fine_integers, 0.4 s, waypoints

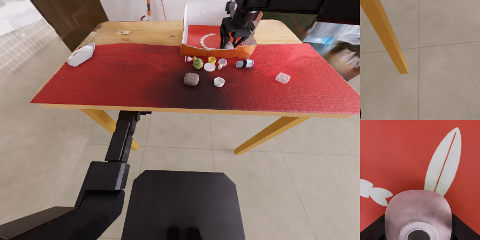R 741 -161 25, 21 6 -98, 25 -97 -1, 50. L 618 257 -210, 87 6 -50, -2 -99 -15, 99. Base. Camera 219 23 286, 50 2 -86, 4 -100 0
74123,-16087,2470,-30679,-3838,-3310,4969,61752,25736,-20957,-26150,1336,-15082,9911,0,0,0

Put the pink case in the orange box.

74128,-16127,2428,-30792,-3998,-3352,6408,61754,25737,-20956,-26150,1335,-15083,9911,-1,-2,-7
